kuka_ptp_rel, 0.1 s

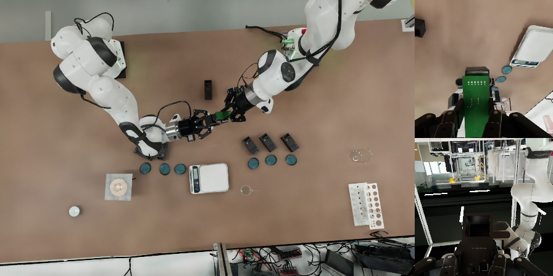R joints 21 31 12 -126 117 88 20, 369 18 268, -14 94 30, -99 -15 1, 41. L joints -60 -10 5 -142 -34 165 -126, 358 57 315, 23 -58 -79, 96 25 10, 35. Camera 584 -39 1525, -11 1 -99, 7 100 0

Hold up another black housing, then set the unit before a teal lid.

R: PTP_REL {A1 -0.04, A2 -0.07, A3 -0.04, A4 -0.10, A5 -0.01, A6 0.01, A7 0.02}
R: GRIP(1.1)
L: PTP_REL {A1 -0.26, A2 0.18, A3 0.34, A4 0.21, A5 -0.63, A6 -0.28, A7 0.90}
L: GRIP(0.2)
